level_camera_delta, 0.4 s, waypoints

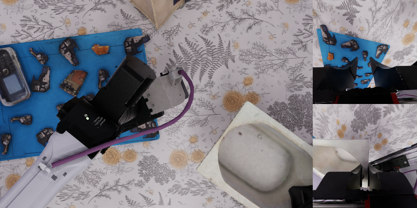R 275 718 -167, 3 90 43, 79 25 -56, 12. L -47 804 -3, 34 93 17, 39 3 -92, 39. Camera 849, 1 100 -1, 100 -1 0

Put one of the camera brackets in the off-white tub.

R496499494497498503488 L505496499500502499500
